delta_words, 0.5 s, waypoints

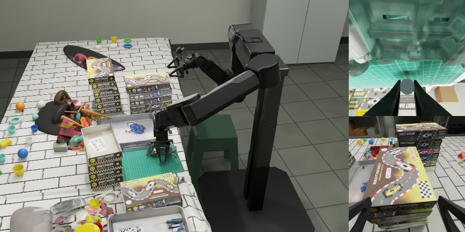R -22 986 1880, -93 36 -10, -10 2 99, 99. L -54 1196 1391, 4 86 -51, 100 -1 6, 19. Camera 1222, 0 56 83, 100 0 0

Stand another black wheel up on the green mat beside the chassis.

R up 3 away 1 tipaway 0 close 1 L left 5 down 5 tipleft 1 close 12
